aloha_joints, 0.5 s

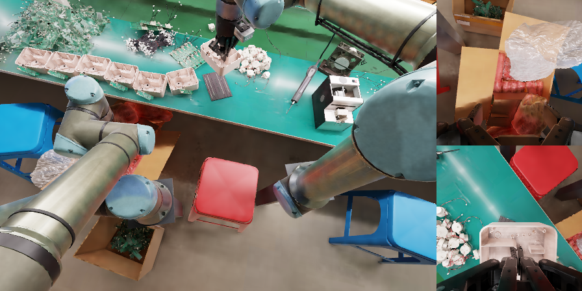R joints 109 -84 100 -107 -91 -11, 446 -9 228, 1 0 -100, -52 85 0, 3. L joints 78 -112 154 -134 -78 10, 270 441 51, 7 21 -98, 35 91 22, 87. Camera -87 121 790, 34 -11 -94, -13 -99 7
[1.359, -1.960, 2.690, -2.334, -1.367, 0.166, 1.00, 1.911, -1.474, 1.751, -1.862, -1.584, -0.201, 0.03]

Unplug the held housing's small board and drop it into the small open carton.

[1.359, -1.960, 2.689, -2.333, -1.367, 0.166, 1.00, 1.869, -1.281, 1.892, -2.201, -1.579, -0.698, 0.00]
